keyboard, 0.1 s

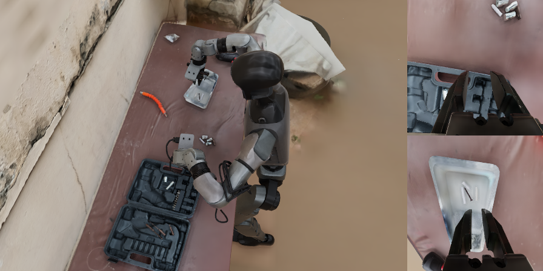R -21 1045 992, -6 99 -16, -92 1 40, 14. L -53 1048 597, 6 89 44, 99 -1 -11, 33. Camera 1119, 1 83 56, 100 -1 0

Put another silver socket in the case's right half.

R> x1 L> d4 f1 w12 e4
